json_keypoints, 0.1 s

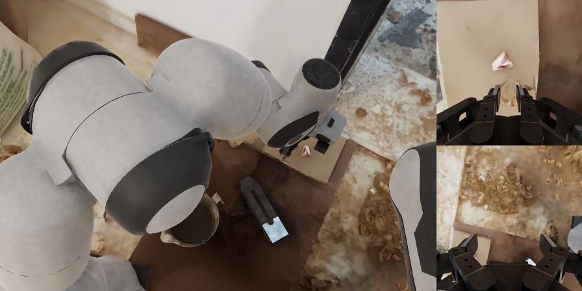R 295 -339 260, 0 0 -100, -100 0 0, 85. L 436 -117 42, -2 -2 -100, -96 28 2, 22. Camera 59 -19 946, 34 8 -94, 24 -97 0
{"right": {"points": [295.3, -339.3, 379.5, 347.3, -339.1, 259.5, 242.8, -338.9, 259.6]}, "left": {"points": [438.5, -114.6, 161.6, 415.6, -111.1, 42.0, 456.1, -122.8, 41.3]}}

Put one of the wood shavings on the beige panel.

{"right": {"points": [295.2, -339.5, 379.5, 347.4, -339.3, 259.5, 242.5, -339.1, 259.6]}, "left": {"points": [443.5, -115.7, 160.9, 433.7, -113.2, 40.9, 453.2, -118.5, 40.9]}}
